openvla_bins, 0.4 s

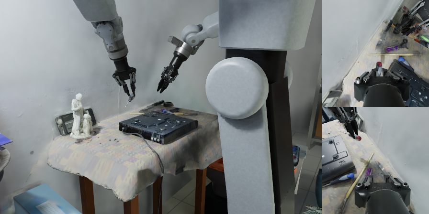R -5 -79 1214, -51 86 6, -39 -29 87, 33. L -119 -51 1070, 21 79 58, 98 -15 -15, 19. Camera 352, 0 -96 -27

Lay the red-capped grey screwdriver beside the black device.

132 129 160 155 84 108 82 120 146 128 125 167 165 17
